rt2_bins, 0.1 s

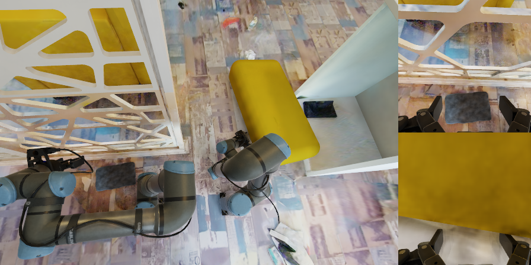R 421 -443 26, 30 -81 -51, -94 -35 1, 87. L 267 517 427, 50 -1 -87, 3 -100 3, 87. Camera 71 -1 1217, 33 -6 -94, -9 -100 4

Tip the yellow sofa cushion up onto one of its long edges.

0 128 128 132 128 128 128 0 128 128 128 128 128 128 0
